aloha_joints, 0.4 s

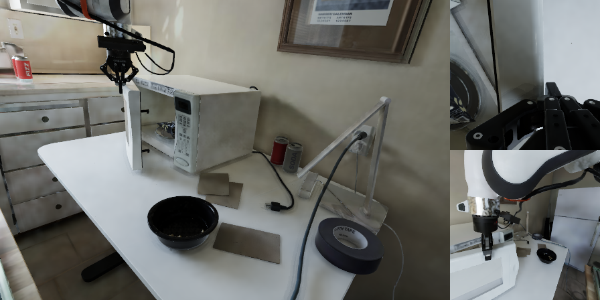R joints -11 16 49 -107 -14 121 -21, 506 359 285, 2 5 -100, -90 43 1, 0. Camera 76 -520 454, 71 59 -37, 67 -74 10
[-0.187, 0.285, 0.864, -1.876, -0.237, 2.113, -0.373, 0.00]

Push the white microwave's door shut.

[-0.173, 0.369, 0.790, -1.735, -0.300, 2.008, -0.379, 0.00]
